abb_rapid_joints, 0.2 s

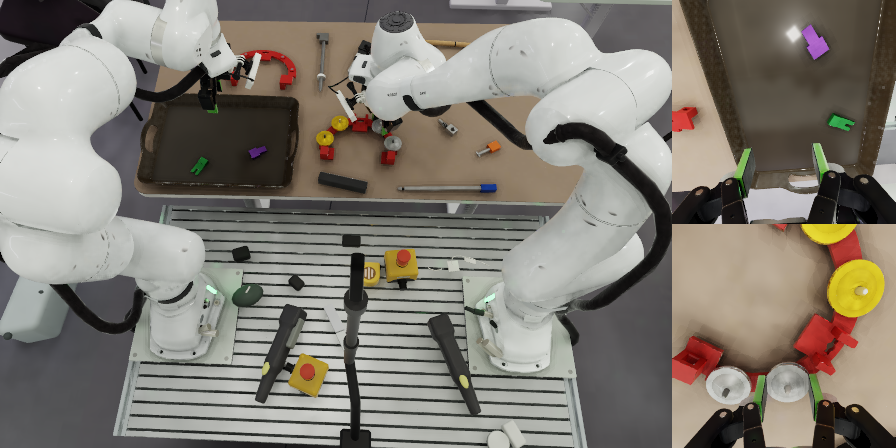R joints 18 11 20 -126 -5 137 -76, 443 -71 31, 1 1 -100, 87 50 1, 45. L joints -9 -22 -3 -142 5 120 79, 415 337 151, 0 9 -100, -100 1 0, 61. Camera -313 9 1073, 41 2 -91, 4 -100 -1
T_ROB_R: MoveAbsJ [18.3,10.7,19.8,-125.6,-5.4,137.2,-75.9], vmax, fine, tool0;
T_ROB_R: g_MoveTo 45.0;
T_ROB_L: MoveAbsJ [-8.9,-21.8,-3.3,-141.6,4.7,119.7,79.1], vmax, fine, tool0;
T_ROB_L: g_MoveTo 61.0;

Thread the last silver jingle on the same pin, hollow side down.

T_ROB_R: MoveAbsJ [18.3,10.9,19.8,-125.4,-5.5,137.3,-75.8], vmax, fine, tool0;
T_ROB_R: g_MoveTo 58.0;
T_ROB_L: g_MoveTo 60.9;
